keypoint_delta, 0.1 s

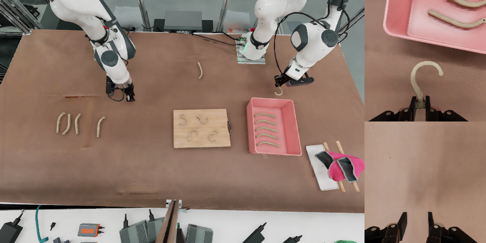R -304 883 456, -3 100 0, -10 -1 99, 35. L 581 822 511, 1 100 1, -99 1 -12, 17. Camera 932, 0 95 32, 100 0 0

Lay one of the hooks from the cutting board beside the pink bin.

R460490477495500498516501498 L504552503516499500481500497
